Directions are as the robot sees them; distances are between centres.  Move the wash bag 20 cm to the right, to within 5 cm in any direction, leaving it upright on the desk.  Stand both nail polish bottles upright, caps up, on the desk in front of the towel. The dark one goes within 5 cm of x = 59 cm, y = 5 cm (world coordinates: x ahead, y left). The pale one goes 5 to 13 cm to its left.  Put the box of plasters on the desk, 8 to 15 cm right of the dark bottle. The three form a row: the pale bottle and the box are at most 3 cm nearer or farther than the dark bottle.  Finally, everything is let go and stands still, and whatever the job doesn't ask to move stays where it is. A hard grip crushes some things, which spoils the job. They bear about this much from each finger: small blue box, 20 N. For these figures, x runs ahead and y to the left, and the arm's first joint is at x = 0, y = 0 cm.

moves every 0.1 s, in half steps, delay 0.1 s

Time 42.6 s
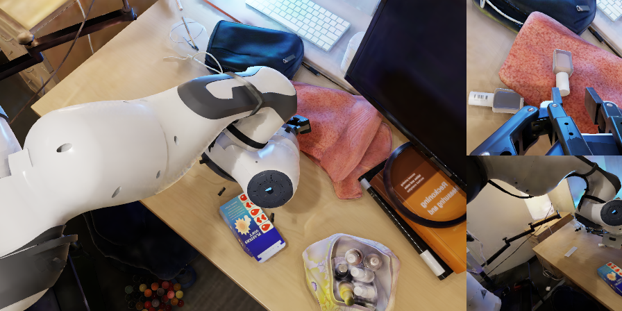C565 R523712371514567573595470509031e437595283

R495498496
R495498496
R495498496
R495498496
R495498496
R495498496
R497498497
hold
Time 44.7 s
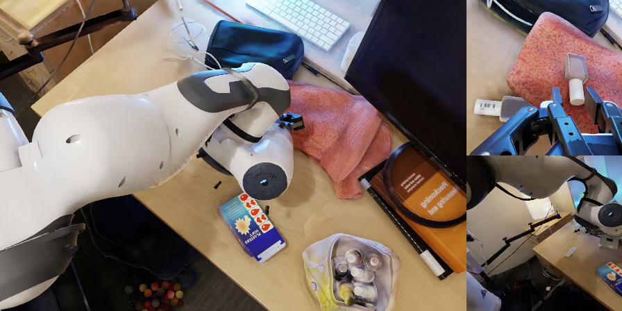C565 R521717375513568573595471510031e438598286

R527530521499506498500
R527530523499506498500
R526532525497506497500
R527528523497504497500
R523526520
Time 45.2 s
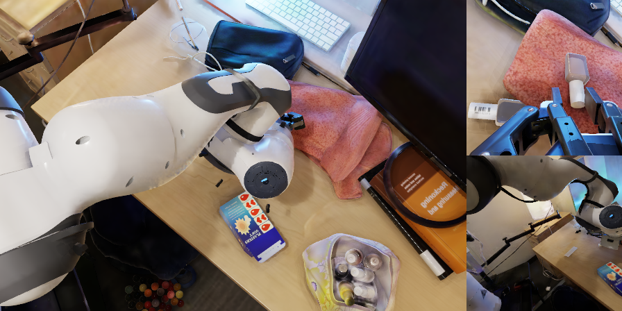C565 R522719377513567573595471510031e439600287

R523524515
R522522511
R522520509498506499500
R522520509
R518518510
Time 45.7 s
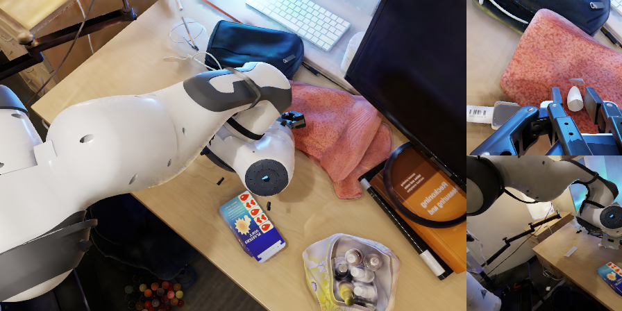C565 R523720378514567572595470509031e439602288

R512514508
R507508506
R502506501
R499506496
R497506495
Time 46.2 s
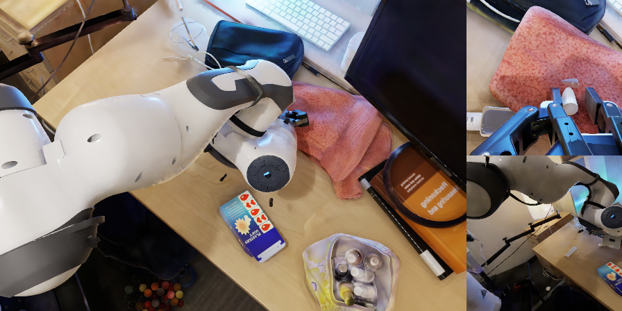C565 R525721380516568572595470507031e440604289

R497504495
R497504495
R497504495
R497504495
R497504495
R497504495
R497502495
R497502495
R497502495
R497502495
R494506492
R491508487
R491508487
R491508487
R491506489
R491506489
R491506489
R491506489
R491506489
R491506489
R491506489498498499468
R491506489498498499468
R491506489498498499472
